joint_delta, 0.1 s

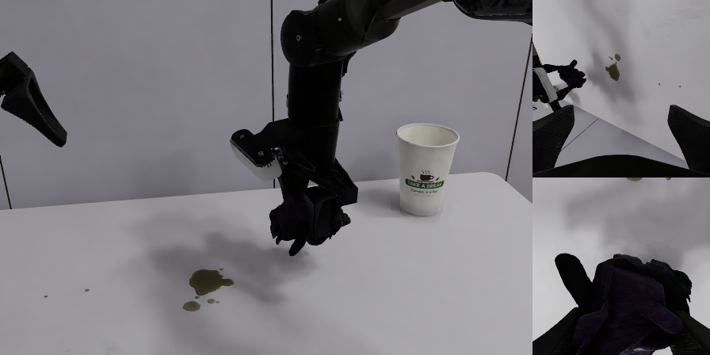R joints 20 121 -92 -1 59 -84, 410 -154 74, 7 2 -100, 97 24 7, 55. L joints -3 99 -72 -44 63 24, 360 156 196, 12 -61 -78, 14 79 -60, 100. Camera -265 51 457, 88 -20 -43, -22 -97 0

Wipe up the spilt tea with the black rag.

R538536453497519508494
